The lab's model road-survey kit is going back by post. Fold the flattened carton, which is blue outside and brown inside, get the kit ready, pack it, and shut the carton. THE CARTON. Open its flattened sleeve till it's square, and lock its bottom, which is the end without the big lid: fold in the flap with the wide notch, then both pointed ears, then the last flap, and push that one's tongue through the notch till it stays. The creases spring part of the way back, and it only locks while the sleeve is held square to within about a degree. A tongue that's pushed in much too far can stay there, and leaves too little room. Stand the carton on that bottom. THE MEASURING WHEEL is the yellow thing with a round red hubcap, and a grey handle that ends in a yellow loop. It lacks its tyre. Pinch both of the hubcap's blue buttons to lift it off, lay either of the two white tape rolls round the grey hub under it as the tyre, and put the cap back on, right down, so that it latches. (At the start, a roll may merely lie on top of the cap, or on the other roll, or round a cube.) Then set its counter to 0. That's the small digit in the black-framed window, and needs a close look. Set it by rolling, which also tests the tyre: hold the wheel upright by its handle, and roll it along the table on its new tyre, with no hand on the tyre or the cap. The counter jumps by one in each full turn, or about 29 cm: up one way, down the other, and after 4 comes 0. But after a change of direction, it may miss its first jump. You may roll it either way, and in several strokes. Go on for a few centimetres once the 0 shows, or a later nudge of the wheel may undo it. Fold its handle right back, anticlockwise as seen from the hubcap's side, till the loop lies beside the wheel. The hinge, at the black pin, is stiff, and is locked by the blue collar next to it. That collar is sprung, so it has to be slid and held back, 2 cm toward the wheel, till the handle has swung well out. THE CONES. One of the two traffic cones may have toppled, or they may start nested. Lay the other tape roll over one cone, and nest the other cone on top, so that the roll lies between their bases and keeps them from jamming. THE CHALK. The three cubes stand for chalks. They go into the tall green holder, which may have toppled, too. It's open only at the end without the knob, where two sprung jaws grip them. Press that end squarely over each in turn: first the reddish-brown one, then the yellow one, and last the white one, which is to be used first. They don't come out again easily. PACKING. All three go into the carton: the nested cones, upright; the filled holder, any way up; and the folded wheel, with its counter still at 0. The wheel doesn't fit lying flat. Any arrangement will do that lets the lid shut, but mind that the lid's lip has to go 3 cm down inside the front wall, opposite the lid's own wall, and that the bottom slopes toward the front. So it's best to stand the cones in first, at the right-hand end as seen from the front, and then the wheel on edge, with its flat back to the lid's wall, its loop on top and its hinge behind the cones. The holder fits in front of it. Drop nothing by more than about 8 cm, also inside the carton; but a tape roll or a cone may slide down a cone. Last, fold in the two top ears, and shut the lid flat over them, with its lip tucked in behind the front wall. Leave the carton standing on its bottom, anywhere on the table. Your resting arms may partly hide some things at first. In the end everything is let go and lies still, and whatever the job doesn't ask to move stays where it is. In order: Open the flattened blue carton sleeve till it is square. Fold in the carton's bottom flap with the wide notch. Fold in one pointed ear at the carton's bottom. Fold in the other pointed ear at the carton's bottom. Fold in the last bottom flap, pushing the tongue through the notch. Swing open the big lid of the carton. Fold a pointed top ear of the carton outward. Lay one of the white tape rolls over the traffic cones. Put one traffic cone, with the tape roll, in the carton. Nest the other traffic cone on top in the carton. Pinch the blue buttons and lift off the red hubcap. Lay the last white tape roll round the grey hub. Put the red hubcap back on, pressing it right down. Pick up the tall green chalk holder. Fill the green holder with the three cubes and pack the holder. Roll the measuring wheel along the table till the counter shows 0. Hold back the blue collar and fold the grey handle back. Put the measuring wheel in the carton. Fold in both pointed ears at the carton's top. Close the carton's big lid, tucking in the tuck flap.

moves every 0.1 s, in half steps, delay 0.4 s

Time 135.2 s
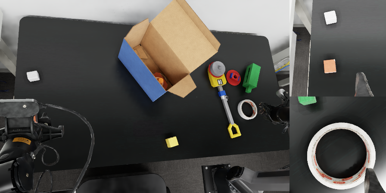C570 R685696289512597519582501443023 L467648269497582557600499506038

R499494498
R499496498
R500494500
R499496498
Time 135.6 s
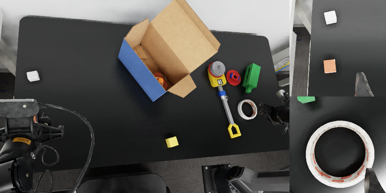C570 R685696288513597520582501443023 L467648269497582557600499506038

R499496498
R499496498
R499496498
R503518503
R505536506
R506548508
R503540503
R503536503
R501532504
R501532504
R500530503
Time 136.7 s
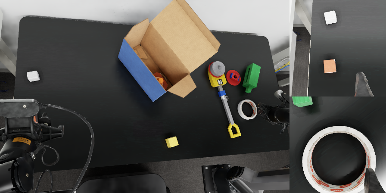C570 R686700290514597521583501444023 L467648269497582557600499506038

R500528503
R500526503
R498526501
R498524501
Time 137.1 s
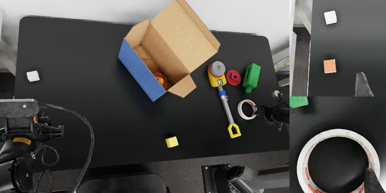C570 R687704290514597521582501443023 L467648269497582557600499506038

R497518500
R497514500
R496510498
R496510498
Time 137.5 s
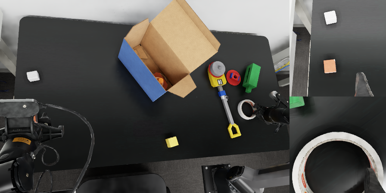C570 R687707291514597521582501443023 L467648269497582557600499506038

R496508498
R496508498
R496508498
R496508498
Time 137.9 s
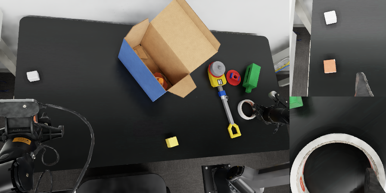C570 R688709291514597521582501443023 L467648269497582557600499506038

R496508498
R496506498
R497504500
R497502500
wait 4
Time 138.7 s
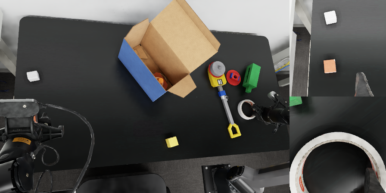C570 R687709291513597521583501444023 L467648269497582557600499506038

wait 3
R497502500500500500477
R499502498500500500477
R500502500500500500490
R500500500500500500490
R500500500500500500490
R499468498
R497434500
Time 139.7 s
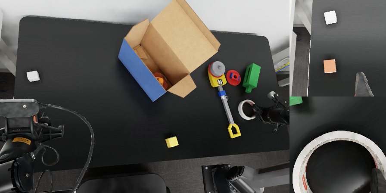C570 R687709291513597521583501444011 L467648269497582557600499506038

R464420491486492511490
R437418487477486522490
R413426504473478527490
R404432524474474529490
R425444569491478518490
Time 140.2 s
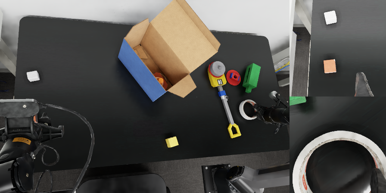C570 R686705290512597520583501444011 L467648269497582557600499506038

R448452604506486508490
R468462625519492498490
R476466628523498494490
R473462628525496490490
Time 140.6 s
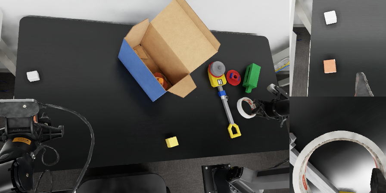C570 R673695292496600506589506454011 L467648269497582557600499506038

R471456629525494487490
R456468626521482485490
R443482619516470485490
R430510604509460482490
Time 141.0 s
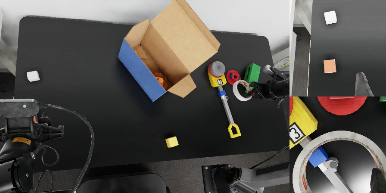C570 R666690311496599514592509462011 L467648269497582557600499506038

R421528593505456483490
R449522560503468487490
R478506533504482492490
R505490516503494495490
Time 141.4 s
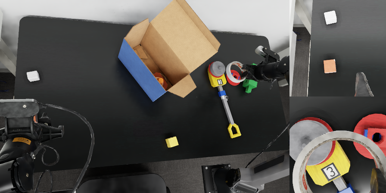C570 R658687331499597523596507473011 L467648269497582557600499506038

R516484513506500495490
R514484511505500496490
R514486507
R512486508
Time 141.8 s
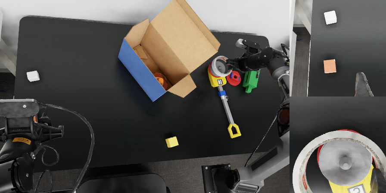C570 R647692339499597522599503490011 L467648269497582557600499506038

R512488508
R514488507
R512486508
R514488507
R512488508
R514488507
R514488507
R512486508
R516500510508502494490
R517510512511502491490
R519512510511502491490
R514504507508502494490
R511496507505502496490
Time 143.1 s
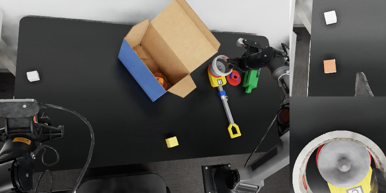C570 R648692340500597523600502491011 L467648269497582557600499506038

R508502506
R507508505
R507512505
R507514505
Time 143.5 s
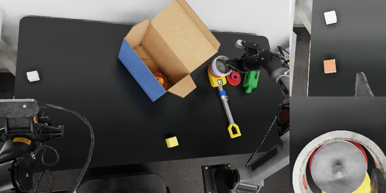C570 R649694340503596527600500491011 L467648269497582557600499506038

R507512505
R507512505
R507508505
R507504505
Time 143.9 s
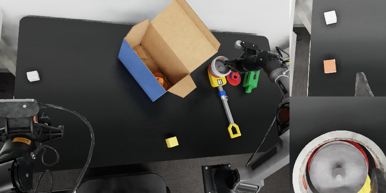C570 R649697340503596527600500491011 L467648269497582557600499506038

R507498505
R507496505503502497514
R507494505503502497506
R507494505
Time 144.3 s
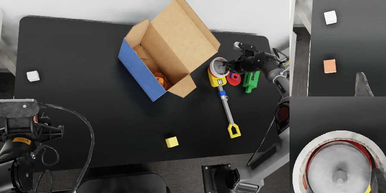C570 R649699340503596527600500491011 L467648269497582557600499506038

R507494505
R505494503
R505494503
R505494503
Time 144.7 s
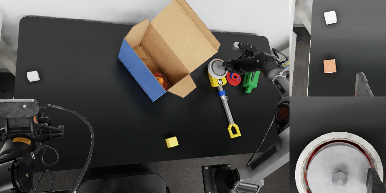C570 R649700341503596527600500491018 L467648269497582557600499506038

R505494503
R504496502
R504496502
R504494502
R504494502
R504494502
R504494502
R504494502
R504496502
R503496503
R503496503
R503496503
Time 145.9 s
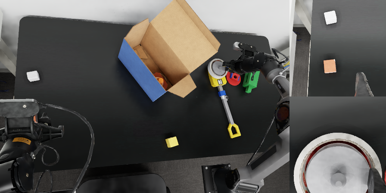C570 R650700341504596527600499490016 L467648269497582557600499506038

R503496503
R501462502
R503428500
R523418502506508501518
R541424505511516501518
R562462493508524501530
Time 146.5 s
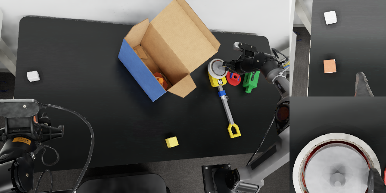C570 R650699341504596527600499490016 L467648269497582557600499506038

R571492483503528503521
R565536460491528505516
R557572438481526508507
R535564448482518507500
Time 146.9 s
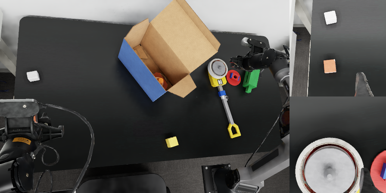C570 R653690341506595531599499486038 L467648269497582557600499506038

R516542469488508505500
R505514491
R502504499
hold
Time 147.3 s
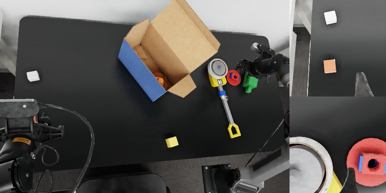C570 R663694335507596526596500471059 L467648269497582557600499506038

hold
hold
hold
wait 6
R501518504
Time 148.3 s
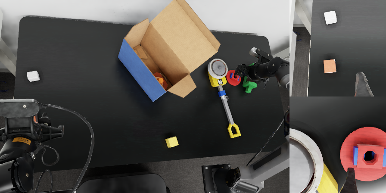C570 R664698333507597522595500469060 L467648269497582557600499506038

R501534507500502500500
R500542510
R501530507
R499524506
R499520506
R499520506
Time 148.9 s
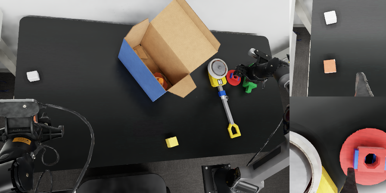C570 R665701333507597522595501469060 L467648269497582557600499506038

R499520506500502500500
R498518507
R498518507
R499516508
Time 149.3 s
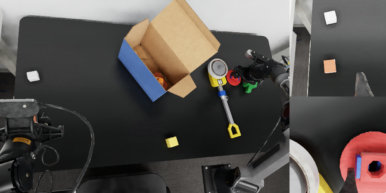C570 R665705334507597522595501468060 L467648269497582557600499506038

R498508510
R499502508
R499496508
R499496508
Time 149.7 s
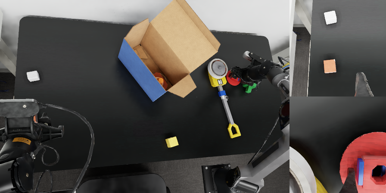C570 R665710334506598521594501467060 L467648269497582557600499506038

R499496508
R498496507
R498496507
R498496507
R498496507
R498496507
R498496507
R498496507
R497496505
R497496505
R497496505
R497496505
R498496504
R498496504
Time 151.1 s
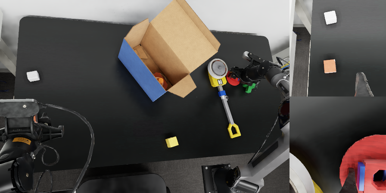C570 R665710335507597521594501467060 L467648269497582557600499506038

R498496504
R498496504
R498496504
R498498504
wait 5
R502500499500500500460
R502500499500500500460
R500500500500500500460
R500500500500500500464
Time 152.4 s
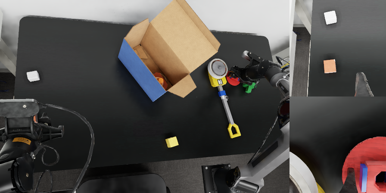C570 R665710335507597522594501467060 L467648269497582557600499506038

R502500499500500500464
R502500499500500500464
R500466497
R500432497
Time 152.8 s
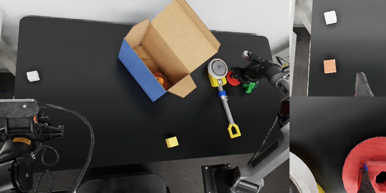C570 R665710335507597522594501467036 L467648269497582557600499506038

R497402503502498499490
R495384509505496496490
R475388523511490494490
R458398534515484493490
R419434530507476496490
R391466522500472500490
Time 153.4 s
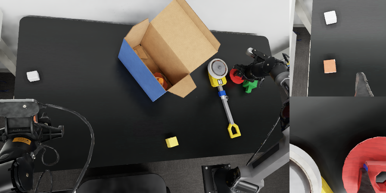C570 R665701336507597522594500467036 L467648269497582557600499506038

R375506502488470505490
R371528487481470505490
R415524484485480504490
R457518486490490503490
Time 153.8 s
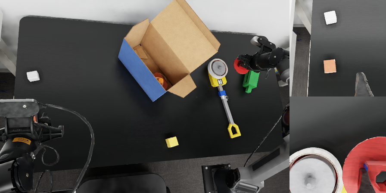C570 R655687343507595530597500477036 L467648269497582557600499506038

R491508489494498502490
R500506490
R500506490
R500506490
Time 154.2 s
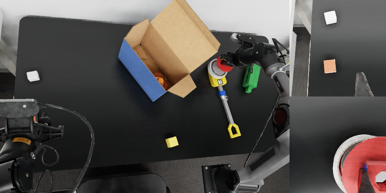C570 R639690343503597525600500490036 L467648269497582557600499506038

R500506490
R500506490
R501504492
R501504494
R501502494
R502502496
R502502496
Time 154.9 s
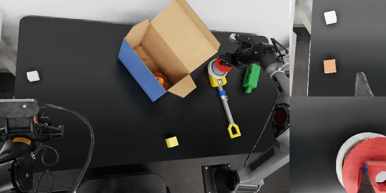C570 R638690342502597524600500490036 L467648269497582557600499506038

R502502496
R500502497
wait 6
R502514496
R502526496498500501490
R502532499
R501530504
R499518508
R500514510
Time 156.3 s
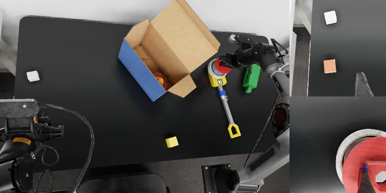C570 R639692340502598521600500490036 L467648269497582557600499506038

R499514508
R499516508
R499518506
R501520504
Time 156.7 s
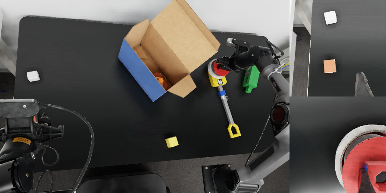C570 R639696340501598521599501490036 L467648269497582557600499506038

R500522503
R501518502
R501512502
R500510500
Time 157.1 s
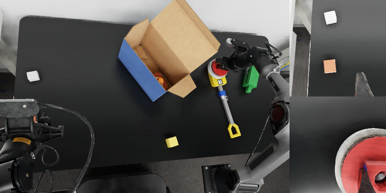C570 R639697341501598522599501490036 L467648269497582557600499506038

R500510500
R500510500
R500510500
R500510500
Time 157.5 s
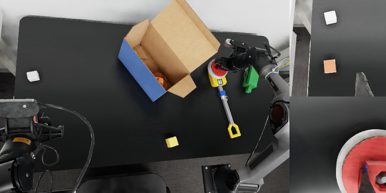C570 R639698341501597522599501490036 L467648269497582557600499506038

R500510500
R500510500
R500508500
R500508500
R500508500
R500508500
R500508500
R500506500
R500508500
R500506500
R500506500
R500508500
R500506500498498501523
R500506500498500501523
R500506500498500501519
R502504496
R503504495
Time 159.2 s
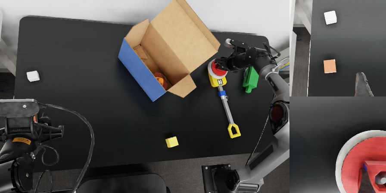C570 R639699341501597523600501490039 L467648269497582557600499506038

R503504495
R503504495
R503504495
R503504495
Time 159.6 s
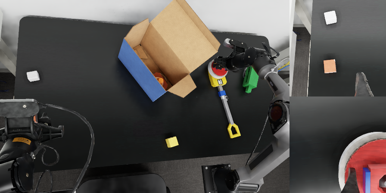C570 R638699342501597524600501491057 L467648269497582557600499506038

R503502495
R503502495
R503502495
R503504495
R503502495
R505502496
R505502496
R505502496
R503502497
R503502497
R505502496
R505468496
R505432496
R515396506510508500500
R522360523527514498500
R523332538546520496500
R523320538553526495500
R496328514549514491500
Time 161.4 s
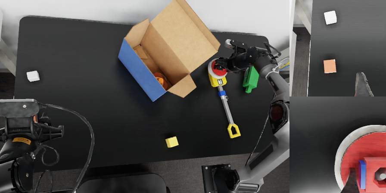C570 R640697338501599517599501489058 L467648269497582557600499506038

R470344488542504489500
R435382458527484486500
R404412439514470483500
R392446425505460481500
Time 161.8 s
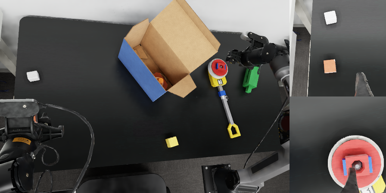C570 R643678342505594533598502479058 L467648269497582557600499506038

R392466415498456478500
R401484405494452477500
R409494399491450476500
R418500397490448475500
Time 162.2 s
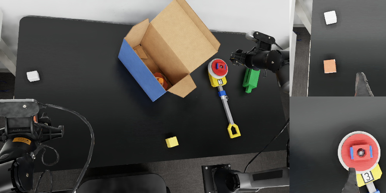C570 R634665334508590542599497487058 L467648269497582557600499506038

R423504393488446473500
R431510391490444472500
R434516388491444474500
R437520391495444475500
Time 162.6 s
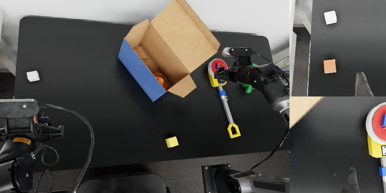C570 R617667317509593536598485514058 L467648269497582557600499506038

R434524394501446479500
R420528408509464495500
R407530424517480512500
R391530437518508537500
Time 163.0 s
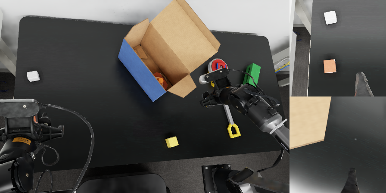C570 R605674295514595527583473549058 L467648269497582557600499506038

R384530440515526553500
R404534424504538556500
R427540405495542551500
R466544389485538538500
